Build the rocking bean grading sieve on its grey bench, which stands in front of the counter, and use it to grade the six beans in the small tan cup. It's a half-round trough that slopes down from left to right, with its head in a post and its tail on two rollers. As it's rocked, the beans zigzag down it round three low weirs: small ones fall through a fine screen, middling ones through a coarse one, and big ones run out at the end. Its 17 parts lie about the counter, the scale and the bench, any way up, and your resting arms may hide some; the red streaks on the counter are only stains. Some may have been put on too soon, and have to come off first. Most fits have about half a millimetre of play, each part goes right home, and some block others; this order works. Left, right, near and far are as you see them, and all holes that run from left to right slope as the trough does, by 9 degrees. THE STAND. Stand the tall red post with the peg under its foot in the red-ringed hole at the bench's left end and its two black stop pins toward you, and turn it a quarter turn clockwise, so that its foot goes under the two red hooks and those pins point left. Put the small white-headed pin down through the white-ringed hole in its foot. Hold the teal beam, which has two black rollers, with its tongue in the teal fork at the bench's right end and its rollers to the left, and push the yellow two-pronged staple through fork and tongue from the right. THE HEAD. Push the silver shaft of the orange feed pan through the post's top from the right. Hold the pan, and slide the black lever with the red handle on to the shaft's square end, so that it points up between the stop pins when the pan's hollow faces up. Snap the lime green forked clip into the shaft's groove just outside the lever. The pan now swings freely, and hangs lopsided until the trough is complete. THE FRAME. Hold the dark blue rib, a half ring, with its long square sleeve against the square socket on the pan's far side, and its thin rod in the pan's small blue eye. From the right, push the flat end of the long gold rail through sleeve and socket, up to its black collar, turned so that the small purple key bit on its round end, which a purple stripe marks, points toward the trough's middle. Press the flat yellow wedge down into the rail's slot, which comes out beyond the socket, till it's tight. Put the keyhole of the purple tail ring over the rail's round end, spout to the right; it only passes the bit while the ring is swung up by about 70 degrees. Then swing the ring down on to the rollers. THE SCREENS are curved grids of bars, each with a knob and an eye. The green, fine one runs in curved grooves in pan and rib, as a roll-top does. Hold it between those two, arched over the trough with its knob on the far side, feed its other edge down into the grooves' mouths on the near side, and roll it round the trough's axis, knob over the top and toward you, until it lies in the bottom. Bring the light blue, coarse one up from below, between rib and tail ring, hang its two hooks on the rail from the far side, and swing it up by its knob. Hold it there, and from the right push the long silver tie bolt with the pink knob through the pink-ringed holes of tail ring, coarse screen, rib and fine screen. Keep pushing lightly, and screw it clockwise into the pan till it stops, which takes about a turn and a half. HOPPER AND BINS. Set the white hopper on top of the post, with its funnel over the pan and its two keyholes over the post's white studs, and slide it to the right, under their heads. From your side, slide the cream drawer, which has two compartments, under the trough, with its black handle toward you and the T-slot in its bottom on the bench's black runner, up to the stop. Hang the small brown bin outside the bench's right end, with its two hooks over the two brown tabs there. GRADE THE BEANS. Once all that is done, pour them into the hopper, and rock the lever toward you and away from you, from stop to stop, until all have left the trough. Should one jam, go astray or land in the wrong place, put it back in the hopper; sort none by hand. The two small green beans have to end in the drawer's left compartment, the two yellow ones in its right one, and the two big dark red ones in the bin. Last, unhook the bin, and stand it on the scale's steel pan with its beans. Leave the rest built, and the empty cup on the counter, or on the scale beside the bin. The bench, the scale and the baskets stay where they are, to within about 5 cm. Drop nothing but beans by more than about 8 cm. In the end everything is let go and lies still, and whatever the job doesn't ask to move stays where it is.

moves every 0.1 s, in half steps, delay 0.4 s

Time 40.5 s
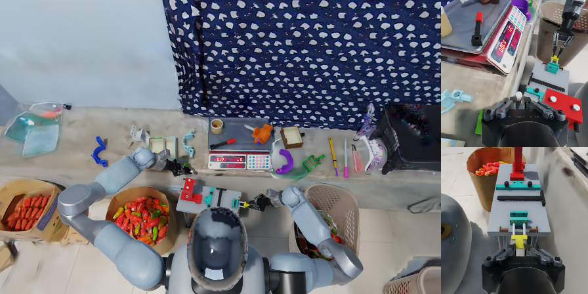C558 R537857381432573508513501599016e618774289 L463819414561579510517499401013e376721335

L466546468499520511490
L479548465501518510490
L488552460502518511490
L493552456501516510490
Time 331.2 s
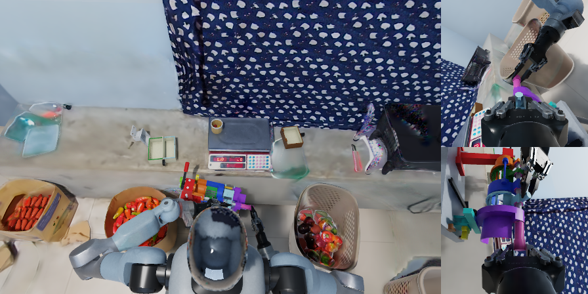C558 R540817372467480592511402483025e620772270 L516812368590537523478584450018e377768297

R493498495463494506490e534440493
R492498497464492508490e530440495
R495498497463494509490
R495496497464494508490
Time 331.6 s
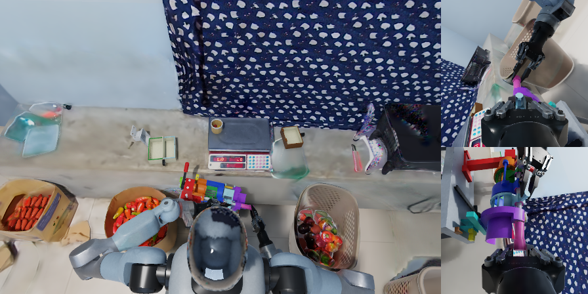C558 R540819372464498593514401503025e626763270 L516812368590537522478584450018e377768297

R495496497466492507490
R495496497466492507490
R493496498463492506490
R493496498463492506490
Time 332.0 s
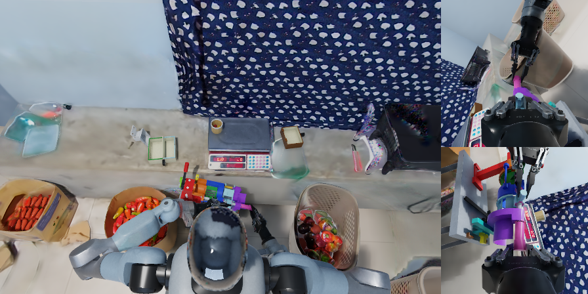C558 R540821372459521589518407531025e632751270 L516812368590537522478584450018e377768297

R495494497466494507490
R495496497466494507490
R496496498466492507490
R496496498466492507490
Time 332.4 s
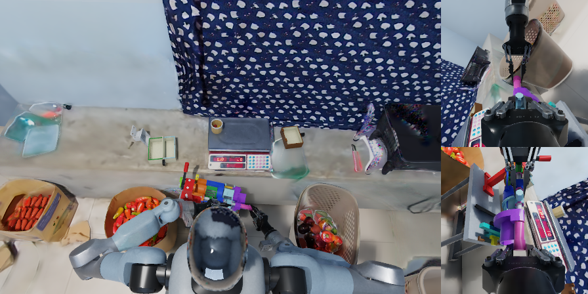C558 R539822372453542578520419556025e637738273 L516812368590537522478584450018e377768297

R496496498466492507490
R496496498466492507490
R496496498466492507490
R497496500464494505490
